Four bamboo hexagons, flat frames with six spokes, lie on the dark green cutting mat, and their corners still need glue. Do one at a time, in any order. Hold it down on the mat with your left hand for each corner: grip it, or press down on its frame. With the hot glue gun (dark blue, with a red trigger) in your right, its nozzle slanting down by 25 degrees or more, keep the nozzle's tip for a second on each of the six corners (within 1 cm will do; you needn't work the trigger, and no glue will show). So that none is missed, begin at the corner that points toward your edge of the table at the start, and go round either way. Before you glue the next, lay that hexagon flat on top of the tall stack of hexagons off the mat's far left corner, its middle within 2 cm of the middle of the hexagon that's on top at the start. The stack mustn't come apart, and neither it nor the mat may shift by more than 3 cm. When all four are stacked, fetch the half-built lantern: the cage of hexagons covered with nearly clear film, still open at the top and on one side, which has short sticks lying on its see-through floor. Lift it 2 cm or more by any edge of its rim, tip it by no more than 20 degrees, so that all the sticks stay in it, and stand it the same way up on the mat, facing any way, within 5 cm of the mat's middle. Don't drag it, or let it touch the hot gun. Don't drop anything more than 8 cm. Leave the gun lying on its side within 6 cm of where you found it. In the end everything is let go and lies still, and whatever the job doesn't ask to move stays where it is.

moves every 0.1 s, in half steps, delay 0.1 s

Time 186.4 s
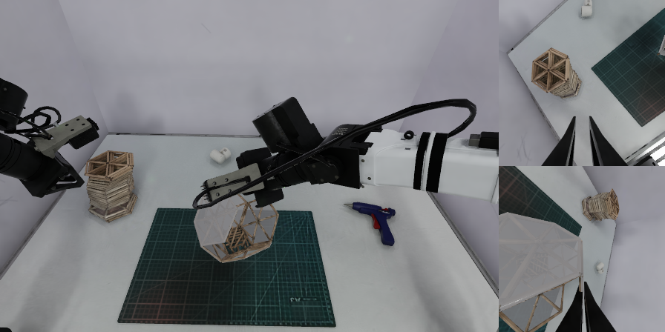C541 R488595348437567539469432567003 L410593349521585548577516439019

R493516496500506503499
R496520502500508503499
R497520503502508501499
R495518503502508501499
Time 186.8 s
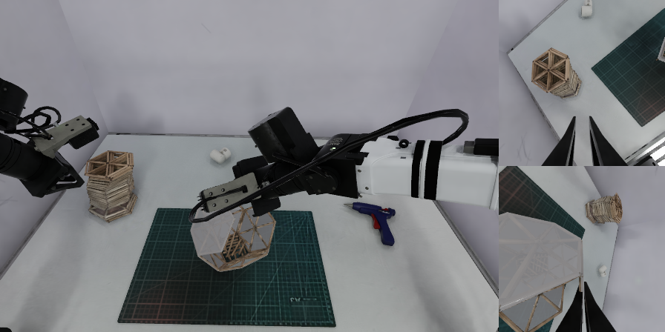C541 R487597346437567538469432567003 L410593349521585548577516439019

R493516502502508501499
R495516503500508503499
R498514506499508502499
R499512507499508502499
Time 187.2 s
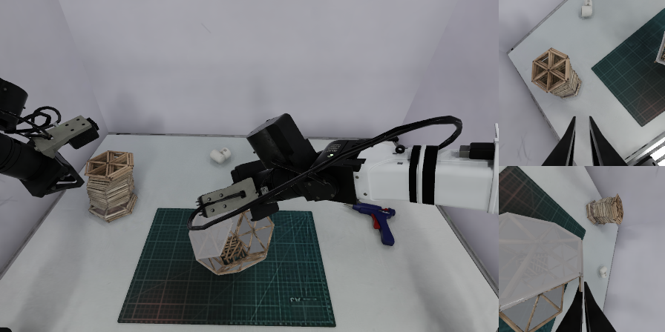C541 R486599345436567539469432566003 L410593349521585548577516439019

R499508507500508500499
R499508507500508500499
R501510508500508500499
R500510506498506499499
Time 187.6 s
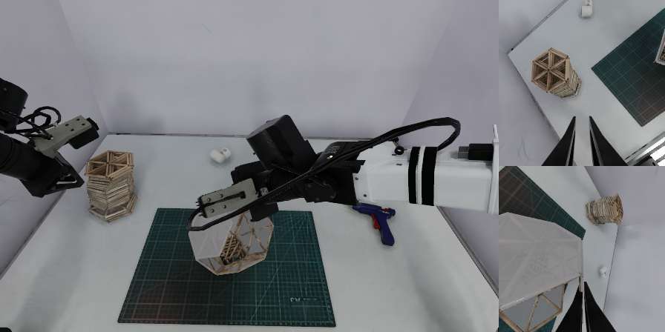C541 R486599346436566540470431566003 L410593349521585548577516439019

R500510506
R500510503
R499510502
R499510502
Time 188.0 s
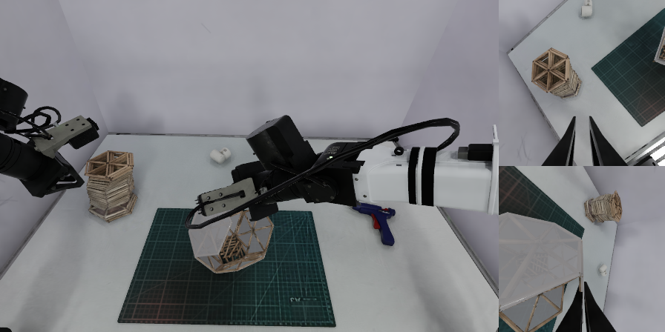C541 R486599346437566541472431567003 L410593349521585548577516439019

R497510500
R497510500
R497508500
R497508500
R497506500
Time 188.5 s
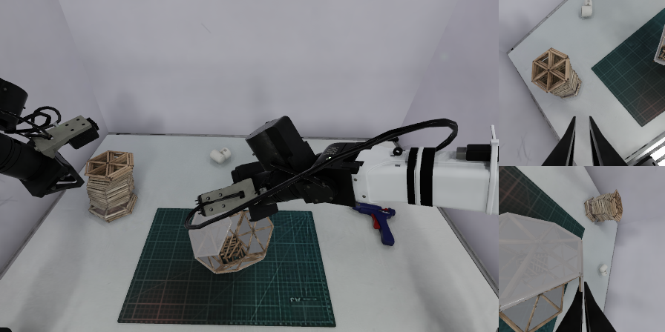C541 R486600346438567541472432567003 L410593349521585548577516439019

R500500500
hold
R500494500
R500494500
R500494500
R500494500
R500496500
R500496500
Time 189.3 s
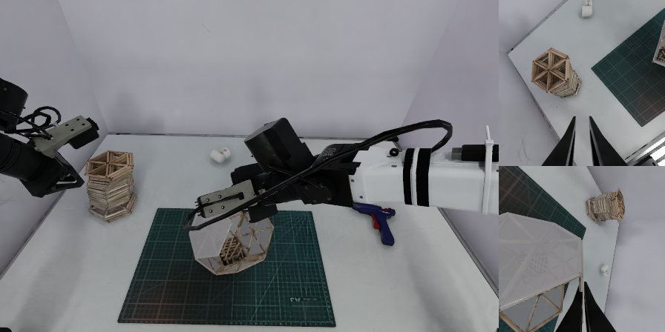C541 R486600346438567541471432568003 L410593349521585548577516439019

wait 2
R500500500
R500504500
R500512500
R500518500
R500526500
R500532500
R501534498
R501532498
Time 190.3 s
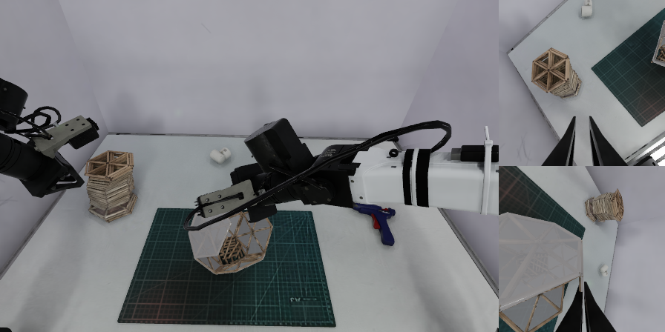C541 R486601346437566541472432567003 L410593349521585548577516439019

R500526500
R501524498
R501526498500500500539
R501526498498500499539
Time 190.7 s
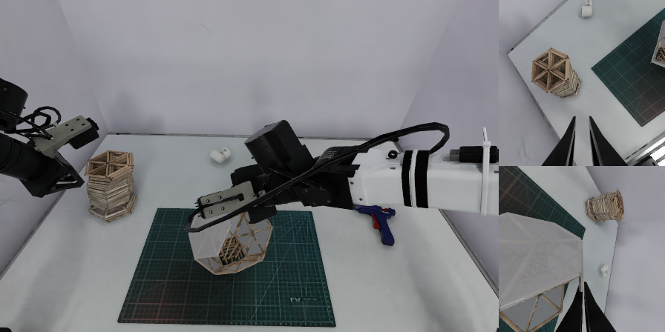C541 R486601346437566541472431567011 L410593349521585548577516439019

R503524500498500499529
R503518500
R504516498
R504512498
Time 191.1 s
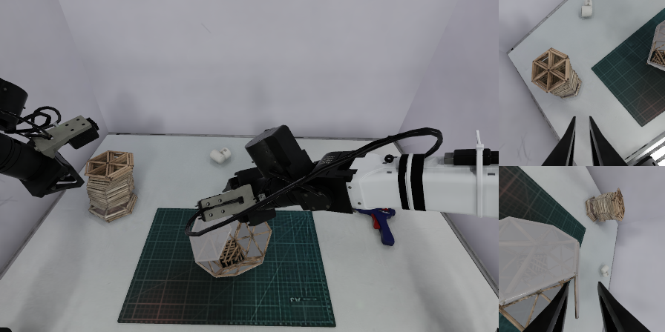C541 R486603346437565541472431567040 L410593349521585548577516439019

R504508498
R512492492
R522482487
R539462476
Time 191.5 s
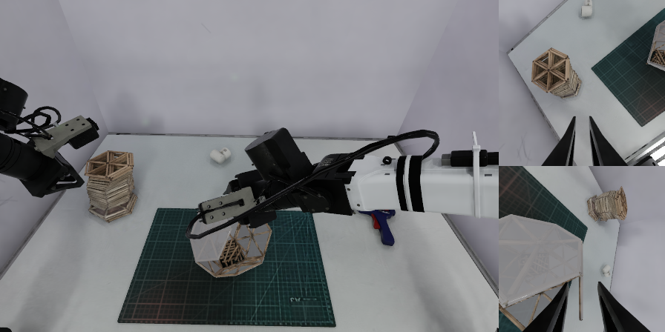C541 R487605346438567541471432568040 L410593349521585548577516439019

R552436468
R558404463
R554388465
R553394467
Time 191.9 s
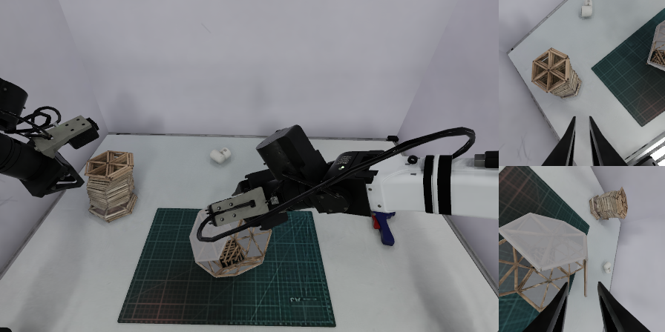C541 R493597342437566541472431567040 L410593349521585548577516439019

R552406468
R538428478
R524440484
R515456489
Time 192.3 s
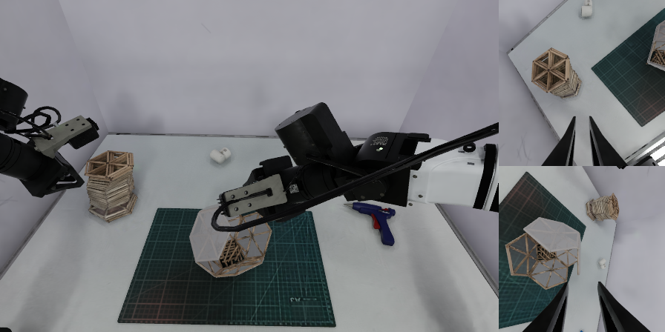C541 R497589339438567541471432568040 L410593349521585548577516439019

R512466492
R510462495
R508460497
R505460497503500505500
